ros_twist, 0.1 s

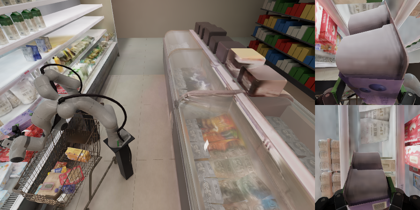R 440 -105 510, 41 -91 0, -1 0 -100, 67. L 557 -74 484, -24 -97 0, -1 0 100, 88. Camera 408 1348 1426, -57 -54 -62, -69 72 0

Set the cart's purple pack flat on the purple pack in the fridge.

right_twist: {linear: {x: -0.018, y: -0.075, z: -0.005}, angular: {x: 0.12, y: 0.14, z: -0.38}}
right_gripper: {position: 0.057}
left_twist: {linear: {x: 0.032, y: 0.224, z: 0.046}, angular: {x: 0.00, y: 0.00, z: 0.00}}
left_gripper: {position: 0.088}
